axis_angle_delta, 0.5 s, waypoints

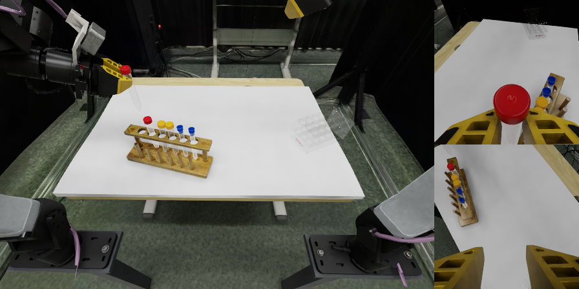R 286 -140 368, 33 57 -76, 87 -50 0, 33. L 289 193 231, 30 -87 -40, -95 -32 -2, 15. Camera -104 -18 466, 66 2 -75, 2 -100 -1

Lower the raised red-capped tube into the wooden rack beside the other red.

right position: -0.2 -0.5 -0.1; rotation: -0.57 0.31 0.76 0.8; gripper: 3.4
left position: -1.3 1.0 0.1; rotation: -0.76 0.56 -0.34 2.5; gripper: 0.9
